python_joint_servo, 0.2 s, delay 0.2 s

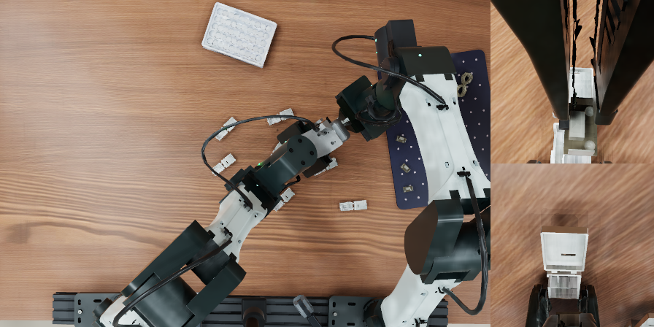R joints 5 131 103 -76 -19 55, 378 -163 46, -24 34 -91, -80 -60 -1, 10. L joints -46 127 60 33 7 3, 362 -137 15, 50 -65 -57, -79 -61 0, 15. Camera 294 17 894, 0 1 -100, 2 -100 -1
right.servo_j([0.094, 2.291, 1.803, -1.322, -0.333, 0.960])
right.gripper.move(0.010)
left.servo_j([-0.797, 2.212, 1.046, 0.573, 0.123, 0.055])
left.gripper.move(0.015)

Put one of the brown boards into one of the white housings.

right.servo_j([0.095, 2.316, 1.800, -1.319, -0.339, 0.975])
right.gripper.move(0.005)
left.servo_j([-0.796, 2.217, 1.046, 0.572, 0.135, 0.055])
left.gripper.move(0.005)
